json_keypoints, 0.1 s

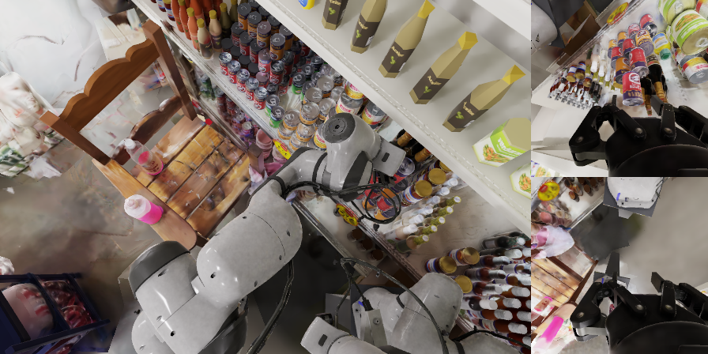R -68 -22 456, -2 9 -100, -98 -21 0, 72. L 394 -192 494, 9 -59 -80, 98 20 -4, 72. Camera 72 133 1335, 30 2 -95, 8 -100 0
{"right": {"points": [-66.1, -32.2, 575.8, -23.6, -12.3, 456.2, -113.4, -31.5, 456.3]}, "left": {"points": [383.9, -120.8, 590.1, 439.5, -182.7, 492.2, 349.4, -201.5, 496.3]}}

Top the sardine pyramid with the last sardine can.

{"right": {"points": [-65.9, -32.4, 575.7, -23.8, -12.4, 456.1, -113.3, -31.6, 456.4]}, "left": {"points": [358.4, -81.1, 591.3, 413.8, -142.3, 492.9, 324.2, -161.2, 496.9]}}
